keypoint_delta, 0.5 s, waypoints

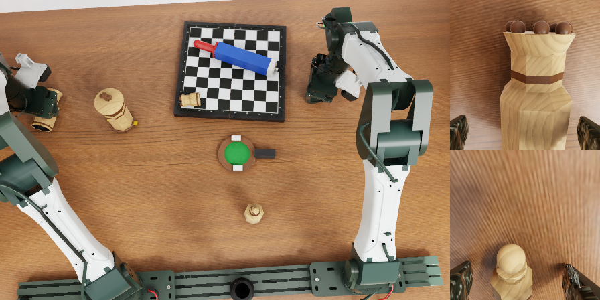R 218 881 470, -18 98 3, -24 -1 -97, 63. L -477 852 406, -1 99 11, 99 2 -16, 78. Camera 895, -1 94 33, 100 1 0

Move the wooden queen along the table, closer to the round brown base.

R499497500503499504502500495 L504518500511498494503504496
